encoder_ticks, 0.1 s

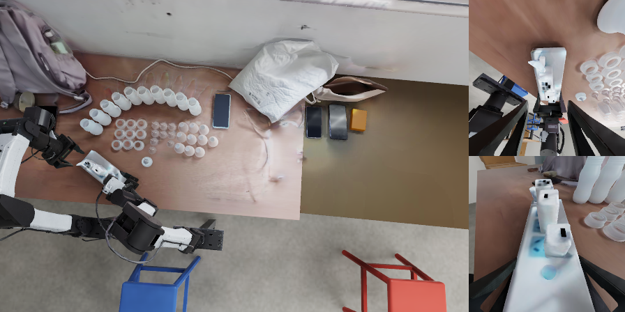R joints 63 112 28 57 4 2, 198 137 23, 46 76 -46, 86 -51 0, 81. L joints 11 101 85 -87 11 -45, 268 249 144, -18 -22 -96, 84 -55 -3, 59. Camera 170 -366 1115, 16 2 -99, 10 -100 0
2764,3319,2361,2696,2090,2069,81,2171,3194,3016,1053,2169,1533,59

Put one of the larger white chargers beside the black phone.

2765,3340,2345,2676,2095,2077,59,2194,3220,2999,1059,2230,1542,59
